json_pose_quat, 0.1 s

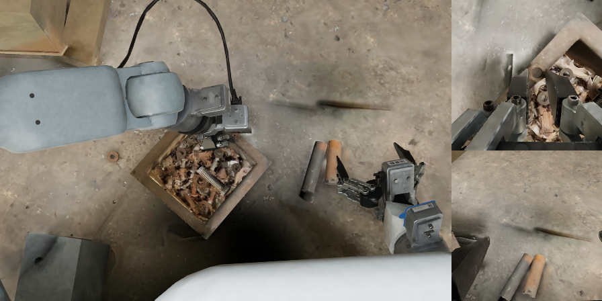R 311 -213 231, 81 13 -57, 16 -99 1, 101. L 376 7 119, 0 -43 -90, -100 1 0, 16. Camera 106 40 1189, 22 -1 -98, -6 -100 0
{"right": {"position": [0.311, -0.213, 0.231], "rotation": [0.031, -0.882, -0.075, -0.463], "gripper": 0.101}, "left": {"position": [0.376, 0.007, 0.119], "rotation": [0.155, 0.687, -0.693, 0.155], "gripper": 0.016}}

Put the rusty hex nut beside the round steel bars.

{"left": {"position": [0.391, -0.057, 0.118], "rotation": [0.146, 0.750, -0.623, 0.170], "gripper": 0.010}}
